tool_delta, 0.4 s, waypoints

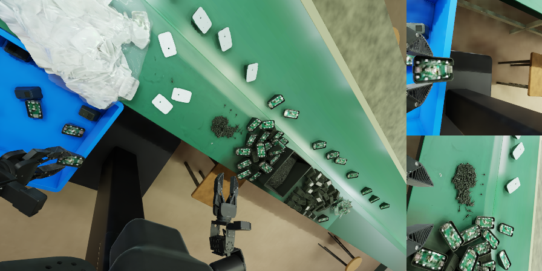R 337 609 -475, 37 63 68, 88 -1 -47, 57. L -217 646 -303, 46 82 -33, -58 0 -82, 42. Camera 714, 32 86 -39, 94 -35 0

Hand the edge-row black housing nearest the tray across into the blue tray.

R470560483479501518499 L432545538502499496458
